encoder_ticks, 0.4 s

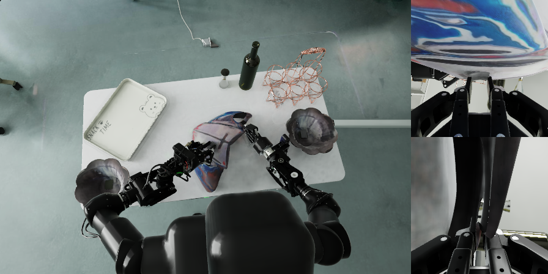R joints 18 -11 44 55 -52 5 23, 480 -147 66, 86 47 -20, 19 6 98, 10. L joints -34 25 -18 -95 113 -5 12, 376 14 110, 56 -69 -46, 69 69 -20, 26. Camera 74 49 1166, 31 -1 -95, -8 -100 -1
2258,1925,2550,2677,1452,2109,2306,10,1659,2335,1848,966,3335,1997,2188,26

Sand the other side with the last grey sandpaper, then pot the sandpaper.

2255,1924,2545,2673,1452,2111,2297,0,1653,2313,1871,932,3374,1976,2244,0
